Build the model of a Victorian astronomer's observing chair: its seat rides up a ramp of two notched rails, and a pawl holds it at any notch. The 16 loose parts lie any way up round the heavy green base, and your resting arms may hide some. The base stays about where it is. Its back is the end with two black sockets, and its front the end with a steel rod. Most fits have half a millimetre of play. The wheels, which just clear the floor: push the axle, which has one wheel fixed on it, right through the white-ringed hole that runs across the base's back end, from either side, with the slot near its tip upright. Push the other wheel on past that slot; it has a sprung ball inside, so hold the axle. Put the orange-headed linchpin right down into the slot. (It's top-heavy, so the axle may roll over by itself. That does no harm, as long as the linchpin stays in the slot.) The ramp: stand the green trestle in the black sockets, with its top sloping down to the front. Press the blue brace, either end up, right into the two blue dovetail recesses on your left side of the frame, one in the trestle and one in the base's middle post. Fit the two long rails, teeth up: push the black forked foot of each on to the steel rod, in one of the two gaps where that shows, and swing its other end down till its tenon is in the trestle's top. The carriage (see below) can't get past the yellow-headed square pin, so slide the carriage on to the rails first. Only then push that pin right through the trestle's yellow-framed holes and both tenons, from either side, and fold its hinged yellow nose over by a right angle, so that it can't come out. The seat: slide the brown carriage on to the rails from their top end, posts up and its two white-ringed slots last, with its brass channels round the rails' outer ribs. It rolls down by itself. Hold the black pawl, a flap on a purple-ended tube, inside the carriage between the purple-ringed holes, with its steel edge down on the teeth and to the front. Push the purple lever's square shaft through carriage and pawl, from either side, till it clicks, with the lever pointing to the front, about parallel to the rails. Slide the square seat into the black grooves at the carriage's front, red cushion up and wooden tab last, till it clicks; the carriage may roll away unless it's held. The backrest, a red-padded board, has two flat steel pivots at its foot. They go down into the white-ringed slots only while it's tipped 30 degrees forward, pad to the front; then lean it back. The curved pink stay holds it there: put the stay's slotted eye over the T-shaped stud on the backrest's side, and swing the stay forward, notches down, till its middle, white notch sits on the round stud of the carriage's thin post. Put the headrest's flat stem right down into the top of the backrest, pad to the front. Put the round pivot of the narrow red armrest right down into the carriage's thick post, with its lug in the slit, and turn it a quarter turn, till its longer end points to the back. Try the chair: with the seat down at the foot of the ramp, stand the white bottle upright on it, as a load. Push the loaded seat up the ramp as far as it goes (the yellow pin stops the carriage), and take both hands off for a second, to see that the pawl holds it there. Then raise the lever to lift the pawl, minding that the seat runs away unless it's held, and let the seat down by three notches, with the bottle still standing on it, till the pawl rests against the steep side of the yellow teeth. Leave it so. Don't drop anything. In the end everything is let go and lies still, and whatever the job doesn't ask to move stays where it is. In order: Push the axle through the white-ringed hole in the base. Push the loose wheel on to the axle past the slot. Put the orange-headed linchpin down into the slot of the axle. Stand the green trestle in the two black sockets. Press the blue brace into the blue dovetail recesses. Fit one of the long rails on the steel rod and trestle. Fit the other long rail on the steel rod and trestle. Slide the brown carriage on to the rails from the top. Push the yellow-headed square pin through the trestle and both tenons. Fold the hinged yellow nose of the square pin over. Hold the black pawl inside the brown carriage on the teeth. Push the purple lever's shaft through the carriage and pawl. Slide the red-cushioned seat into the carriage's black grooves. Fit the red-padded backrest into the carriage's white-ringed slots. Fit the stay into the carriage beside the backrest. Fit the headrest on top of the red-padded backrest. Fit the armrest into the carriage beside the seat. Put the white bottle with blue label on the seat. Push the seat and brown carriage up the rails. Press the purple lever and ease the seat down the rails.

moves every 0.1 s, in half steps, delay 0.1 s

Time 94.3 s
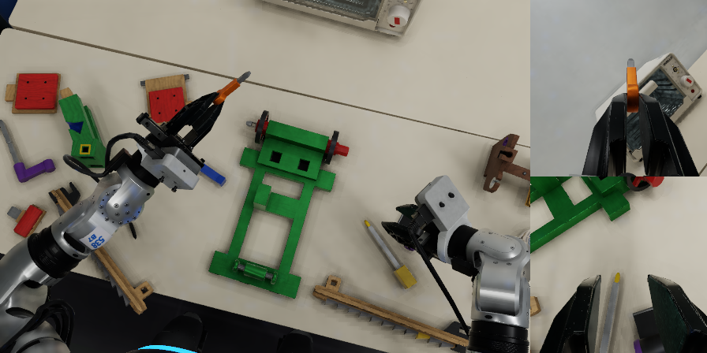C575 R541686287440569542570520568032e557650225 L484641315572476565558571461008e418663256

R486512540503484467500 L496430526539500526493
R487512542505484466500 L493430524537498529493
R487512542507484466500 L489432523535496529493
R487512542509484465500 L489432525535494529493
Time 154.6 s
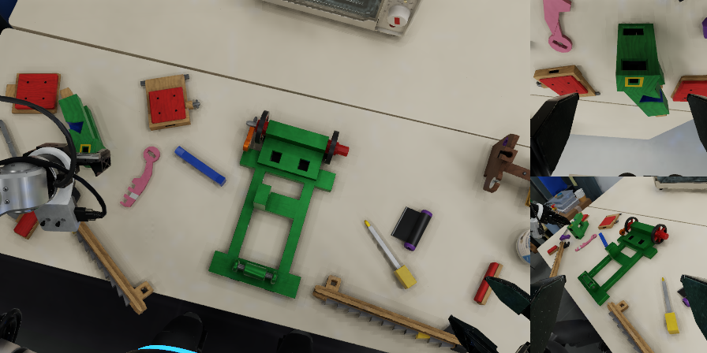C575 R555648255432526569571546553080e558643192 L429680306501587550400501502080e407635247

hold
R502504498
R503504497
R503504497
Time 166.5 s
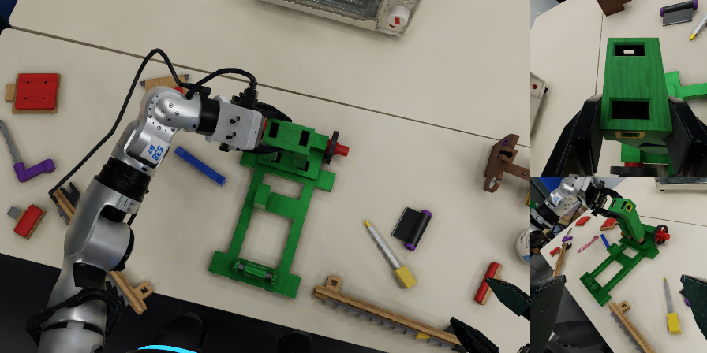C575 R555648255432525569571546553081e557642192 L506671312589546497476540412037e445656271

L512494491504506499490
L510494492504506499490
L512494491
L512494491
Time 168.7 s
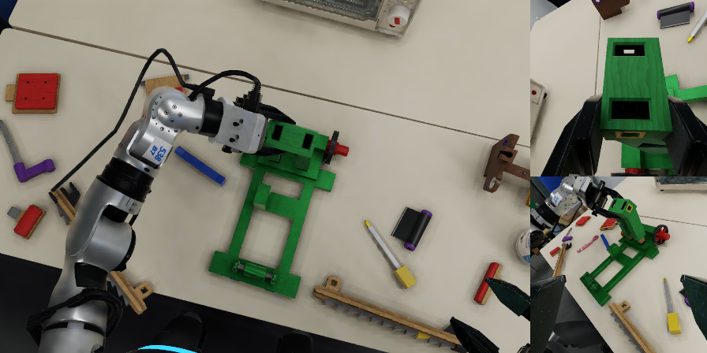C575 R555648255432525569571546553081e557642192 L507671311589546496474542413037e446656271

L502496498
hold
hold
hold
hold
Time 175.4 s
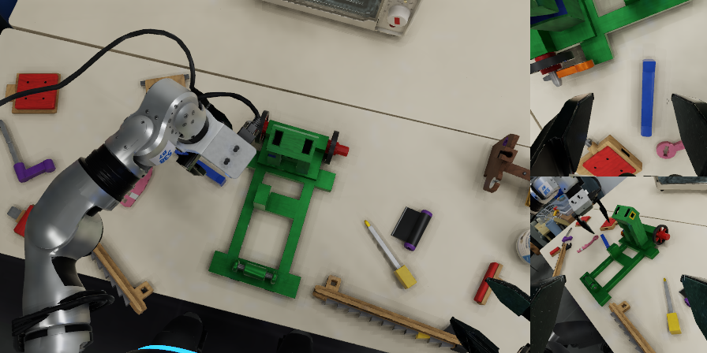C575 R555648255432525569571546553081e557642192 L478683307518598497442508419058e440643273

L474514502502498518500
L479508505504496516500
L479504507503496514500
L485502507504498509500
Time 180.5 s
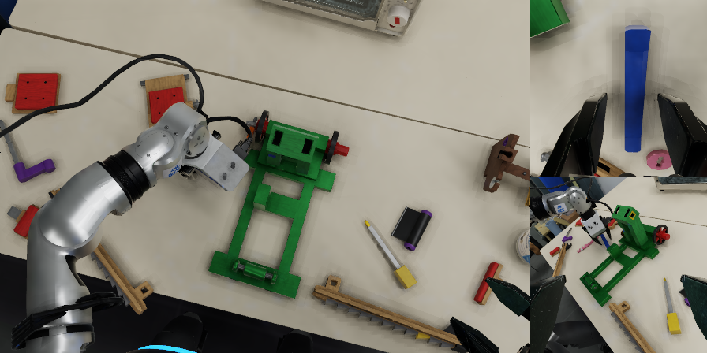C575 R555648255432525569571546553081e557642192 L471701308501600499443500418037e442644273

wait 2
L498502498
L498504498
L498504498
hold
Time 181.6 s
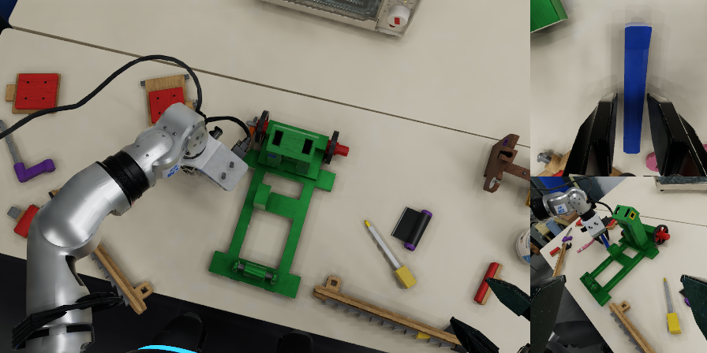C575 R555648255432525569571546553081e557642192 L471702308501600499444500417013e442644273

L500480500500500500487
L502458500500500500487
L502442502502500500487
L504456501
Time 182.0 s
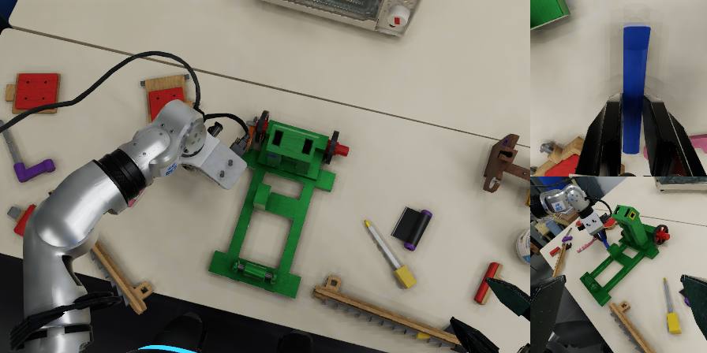C575 R555648255432525569571546553081e557642192 L470696308500600500444500417013e441643273

L506478499
L506492499
L504492501
L505492503
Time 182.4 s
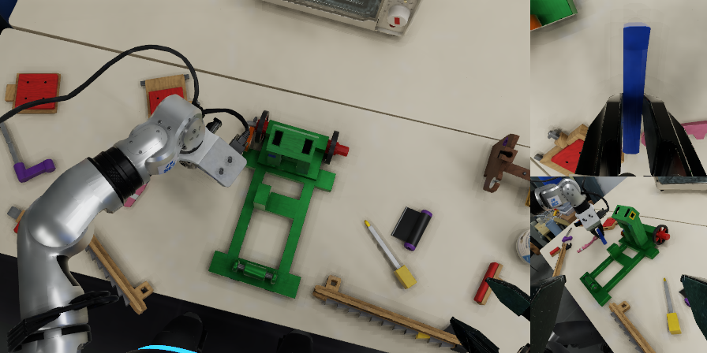C575 R555648255432525569571546553081e557642192 L470695308500600499444500417013e441641273

L505492503
L504492501
L504492501
L505492503
L505492503
L505492503
L505492503
L505492503
L505492503
L505492503
L505492503
L504494501
L502496502
hold
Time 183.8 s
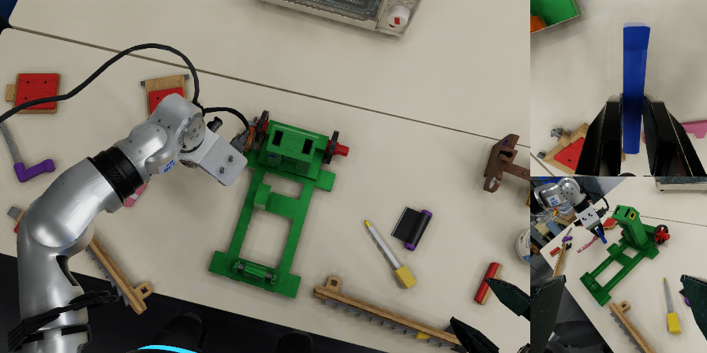C575 R556648255432525569571546553081e557642192 L471694308501600500444500417013e441640273

hold
L508496500504516499490
L516494498508530500490
L522494499513540501490
L522494499517544504490
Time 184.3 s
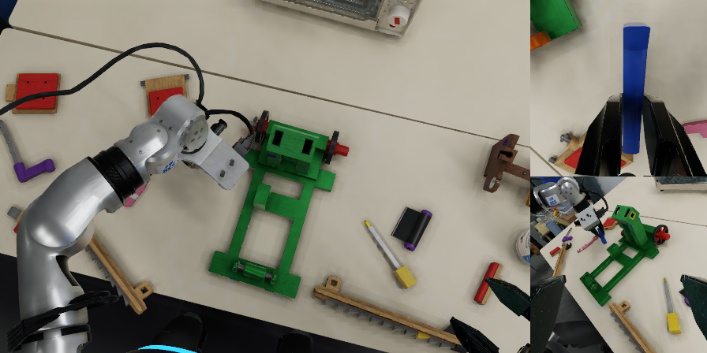C575 R556648255432525569571546553081e557642192 L473693308502600502434503425013e441640273

L520494500517544504490
L520494498517544504490
L518494500518544506490
L518494500520544506490
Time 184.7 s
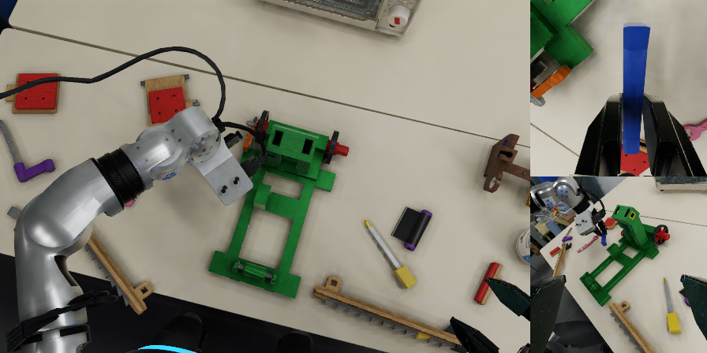C575 R555648255432525569571546553081e557642192 L478691307502599512417508446013e441639273

L518494500520542506490
L520496500522542505490
L517496502522540507490
L517498502522540507490
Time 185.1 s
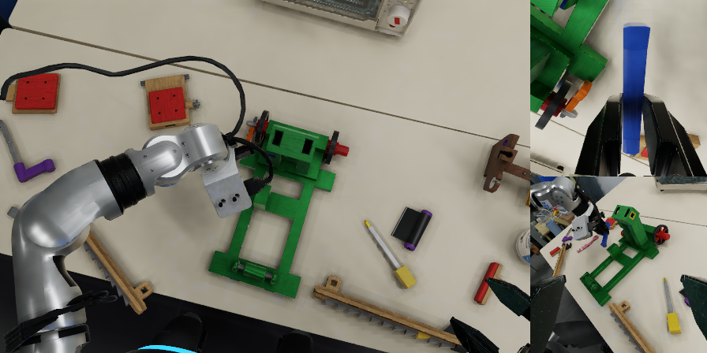C575 R556648255432525569571546553081e557642192 L481690307504597523405511470013e440637273

L517498502524540507490
L516500500524542507490
L516502500525540509490
L516502500525540509490
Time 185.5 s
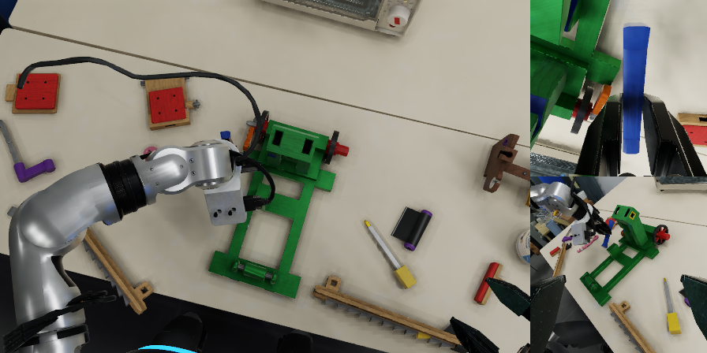C575 R555648255432525569571546553081e557642192 L485690307507594534401510494013e440636273

L518502500526538508490
L524502499526540508490
L524500497522530507490
L524500497515520505490
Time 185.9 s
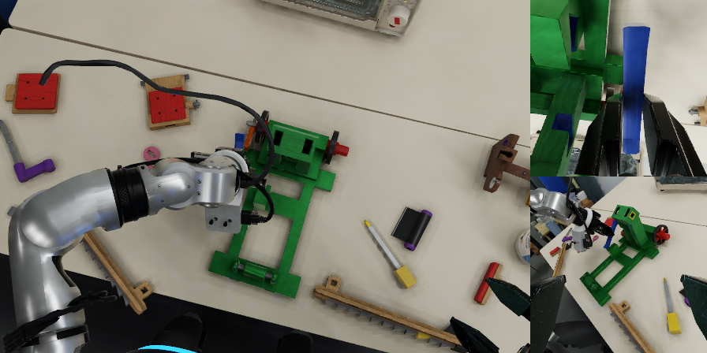C575 R555648255432525569571546553081e557642192 L488690307512589545402504517013e441636273

L521500495511512504490
L518500498509510502490
L516498498509510502490
L516498498509510502490
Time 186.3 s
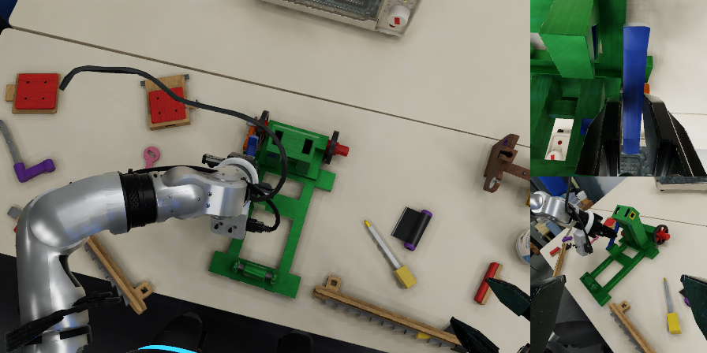C575 R556648255432525569571546553081e557642192 L492690306513587548403502524013e443636273

L516498498509508502490
L512500499506506501490
L504500501
hold
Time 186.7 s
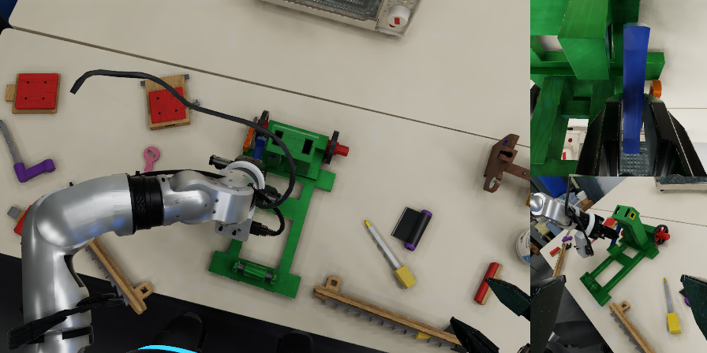C575 R556648255432525569571546553081e557642192 L494690305515585550404500527013e444636273

hold
hold
L502500500
L504498499500500502490
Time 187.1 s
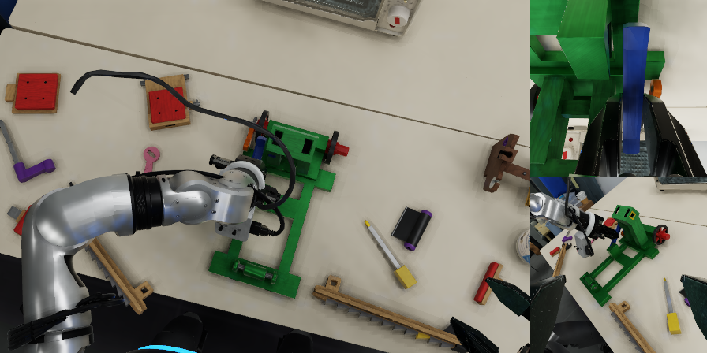C575 R556648255432525569571546553081e557642192 L494690305515585551404500528013e444636273

L508500498
L511500495
L510500498
L510500498
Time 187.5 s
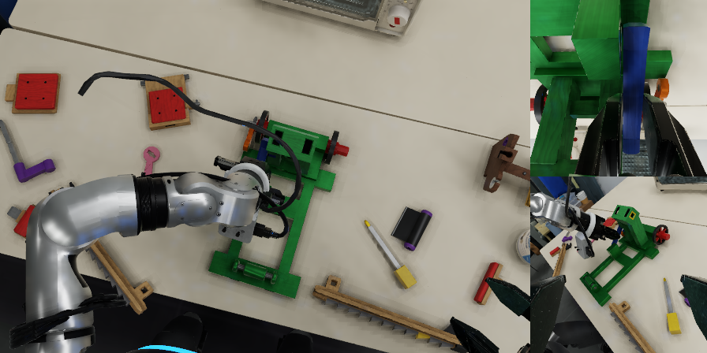C575 R556648255432525569571546553081e557642192 L496690305515585551404499529013e446636273

L512500497
L514500497
L515500495
L519500494
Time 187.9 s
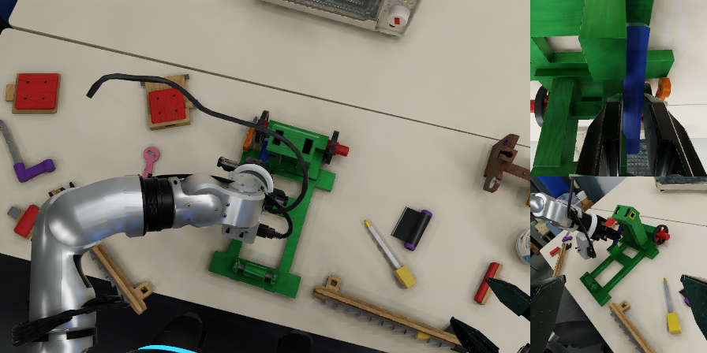C575 R556648255432525569571546553081e557642192 L496690305512585552404496528013e447636273

L524498490496502493490
L528498488496504491490
L531498485495506489490
L531498485495508489490
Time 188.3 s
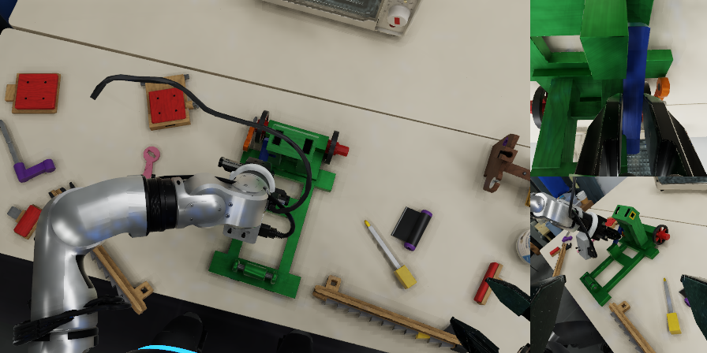C575 R556648255432525569571546553081e557642192 L496690305510585552404495527013e448636273

L537496481495510487490
L542496478495512485490
L546496477495512485490
L529498483496508491490
L525498484496506491490
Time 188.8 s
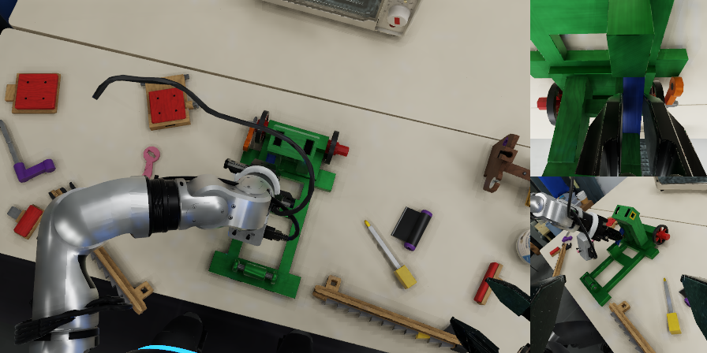C575 R556648255432525569571546553081e557642192 L499689304514585551404499529013e449637273

L525498484496508491490
L525498484496508491490
L525498484496508491490
L525498484496508491490
L525498484496508491490
L525498484496506491490
L525498484496508491490
L518498488497506495490
L512500491497504497490
L509500494498502498490
L503500497500502498490
L500502498500500500490
L498502498500500502490
L498502498500500502514
L500502498500500500512
L500502498498500500508
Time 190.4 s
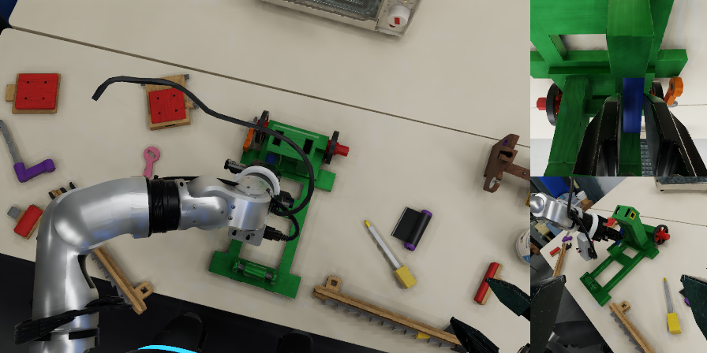C575 R556648255432525569571546553081e557642192 L499689303514585551404499529024e449637273

hold
hold
hold
hold
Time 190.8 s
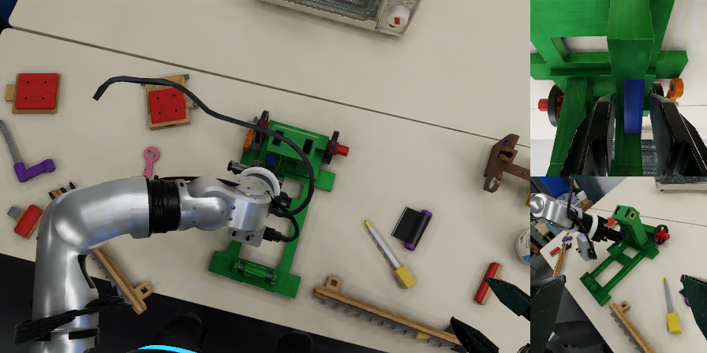C575 R556648255432525569571546553081e558642192 L499690303514585551404499529024e448636273

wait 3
R489510505496492493500 L500476482494494493500
R479522509493486487500 L500452463486488485500
R481524508493486487500 L502454463486488485500
R481532508491486486488 L507470468483486481500
R483542508488484482488 L507482476478482476500
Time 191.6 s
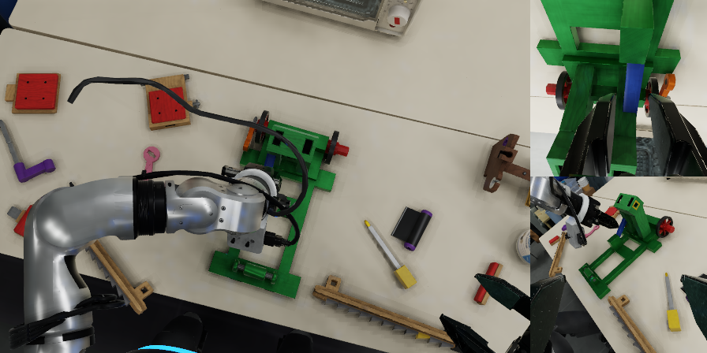C575 R553652256429532563570544556076e558640193 L499683299517587546403508522024e445634273

R481548508487480478493 L506486480473476473500
R481550506487480478500 L506492482471476472500
R482548504487480478500e504474516 L507494486473474471540
R484546502488480476500e502472516 L504494489473474471540
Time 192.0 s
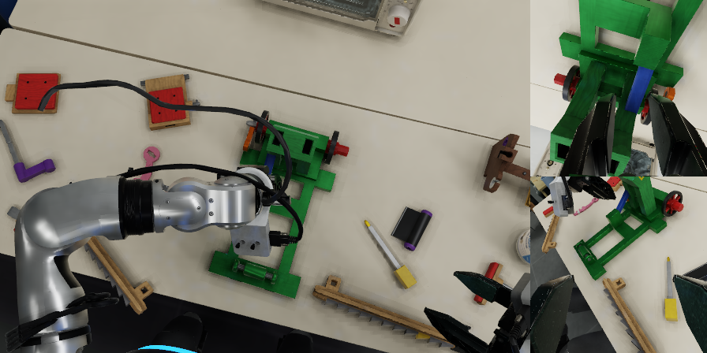C575 R550660257428546551569540561069e559638196 L499681296525590536403525504038e442635273

R484542500491478477500 L502492491471474474540
R485538499491480479500 L499492494471474474524
R489538498491480477500 L497492495471474474511
R491540496491480477500 L494490499471472474500
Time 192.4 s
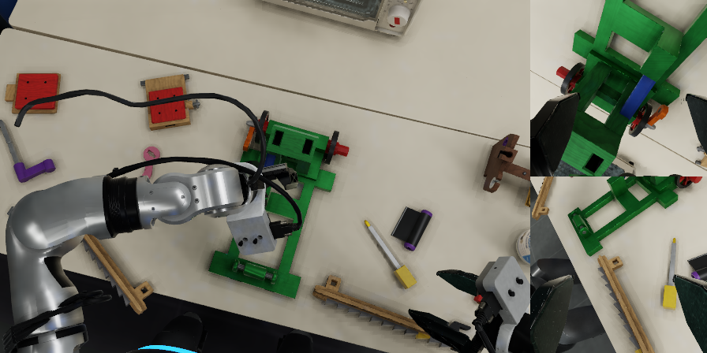C575 R547667257429559539565535567069e559634199 L499680295533591525409538483081e438637272

R492538494491478477500 L493488497472472476500
R494538493491478477500 L494488499472472476500
R498536490491480477500 L488488501472472476500
R499536488489480480500 L488490501470472476500
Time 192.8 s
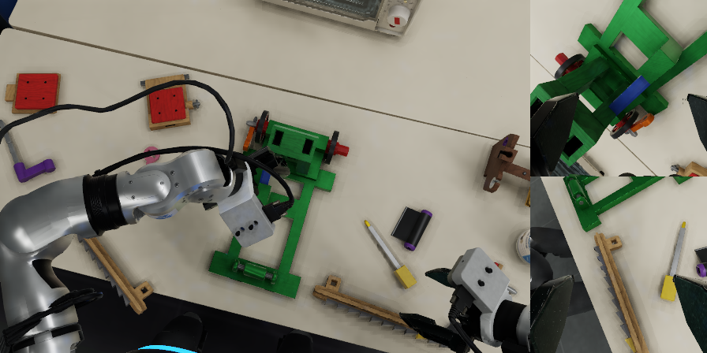C575 R545673256434570526560529574069e559630203 L497678296542589517420545461081e434638271

R501536487489480480500e501500514 L484488502470472476500
R504538483489480478500 L484488504470472476500
R506546474483480477500 L480488504472472476500
R505538478485480477500 L478488503472472476500
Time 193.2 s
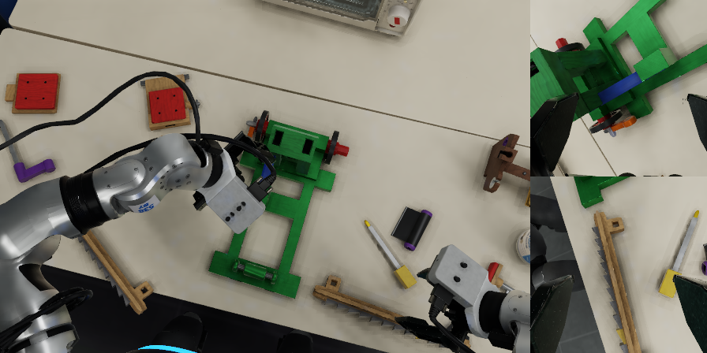C575 R545678254440578514553526581069e559630206 L493677297552585509435546440081e429640269

R509530484488480476500 L474486504470472476500
R510528481488478476500 L476486501470472478500
R513526483490478476500 L474486502470472478500
R513524485490478476500 L470486503470472478500e471516480
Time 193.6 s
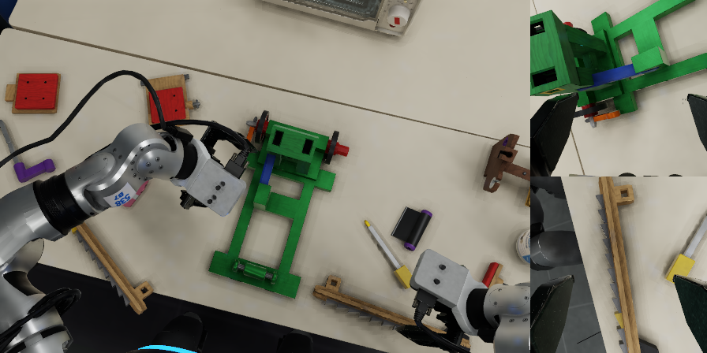C575 R546682252450586502545524586069e560633207 L488675297561579505453541422081e423642266

R515522484490478476500 L468486503470472476500e470516478
R513520485491478477500 L466482504472472476500
R515518484491480479500 L464480504474472475500
R514514489494480481500e500492508 L464482502472472476500
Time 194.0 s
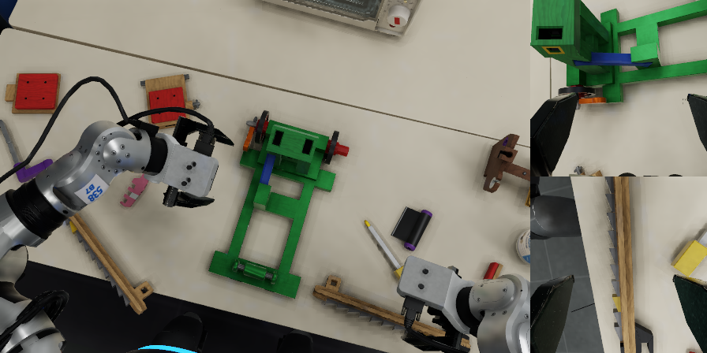C575 R548686249462592491537524590069e560634209 L481673298570572503473531409081e418643262

R509508494497486486500e499488506 L461482501472472476500
R505506495496494493500 L459482501472472476500
R503506495 L457482499472472476500
L457480499474472475500
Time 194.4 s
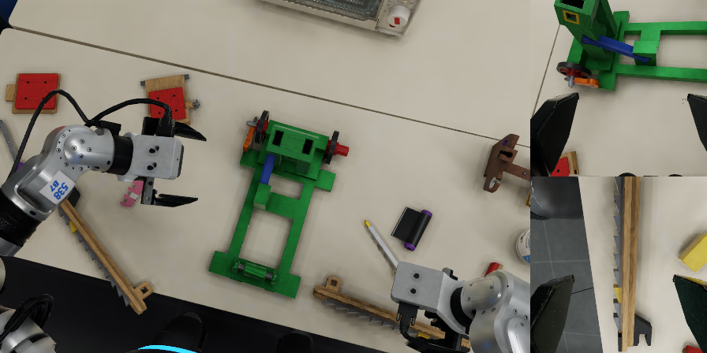C575 R549687248467594487533524591069e560633209 L473671299578563505493516402081e413642257

L454478498474472475500
L452476496474472475500
L449474493474472475500
L449472491473474473500
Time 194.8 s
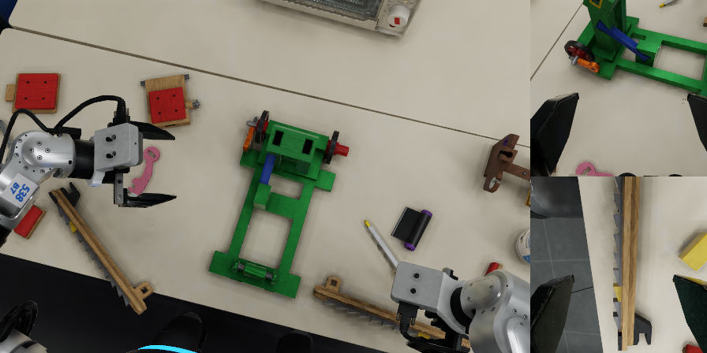C575 R549687248468594487533524591069e560633210 L464668298584553510513499401081e408639250

Re498488502 L448468487475474473500
Re498486502 L447464483475474473500
R499502496 L444458478475474471500
R498506492 L445456473475474469500
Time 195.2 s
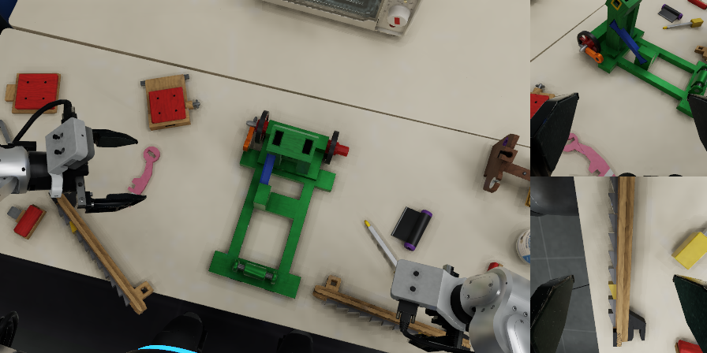C575 R549687248469594487533523592069e560632210 L453663296589542518527482406081e406633243

L448456471475476471500
L456458469478480476500
L465464471481486480500
L475480479487490487500
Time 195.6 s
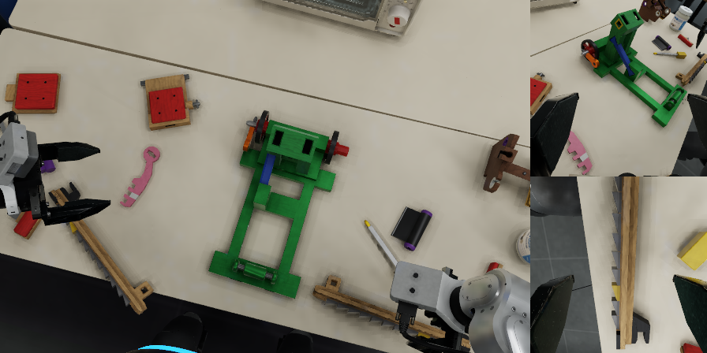C575 R549687248469594487533524592069e560632210 L445655291592532524535466413081e406624236

L482486482487492489500
L483488481490492492500
L484488483490494492500
L487490487490494494500e496500482
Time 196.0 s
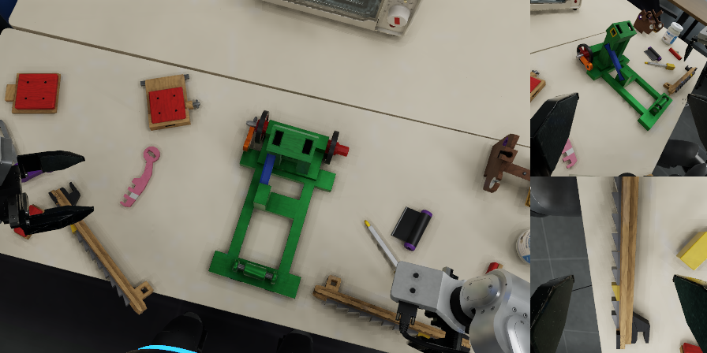C575 R549687248468594487533523592069e560632210 L443651288593527526535461415081e407622233

L487492489491494496500e494504483
L484502485487494499500
L484510485486494501500
L487502487489496498500
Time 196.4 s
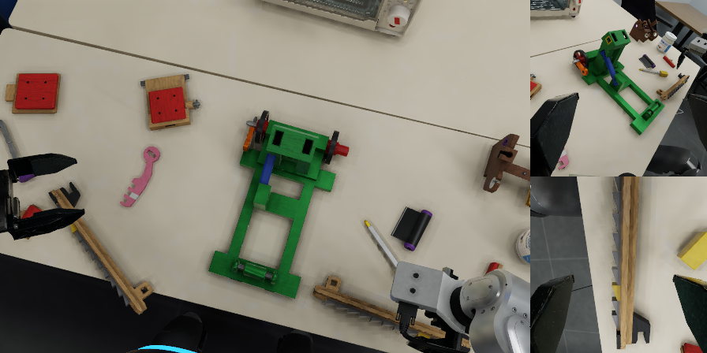C575 R549687248468594487533524591069e560632210 L441649286593525527535457417081e407622230

L490498490493496497500
L492500494494496499500e496506491
L493504497e494508493
L493514497493498504500
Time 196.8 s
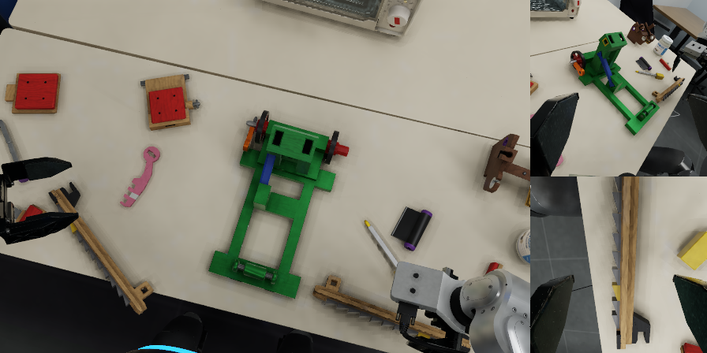C575 R549687248468594487533524591069e560632210 L441646285594522527534457417081e407622229

L491520498491496504500
L494512499495496503500
L494512499495496503500
L494510499
